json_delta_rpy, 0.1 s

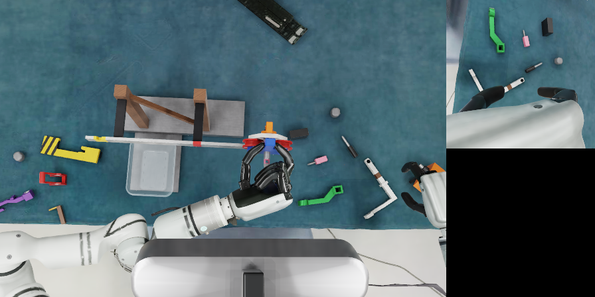R 324 -381 187, 31 42 -85, 92 9 38, 45, tips 1 98 117, -9 134 138, -14 82 80, -29 82 69, -48 84 66. L 375 -71 350, 100 -9 1, -9 -100 -2, 17, tips -5 100 107, 14 115 135, 14 82 75, 29 81 63, 47 85 58. Camera 218 13 1135, 19 0 -98, 0 -100 0

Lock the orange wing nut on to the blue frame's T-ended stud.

{"right": {"grip": 0.53}, "left": {"position": {"x": 0.1, "y": 3.1, "z": 0.0}, "grip": 0.00}}
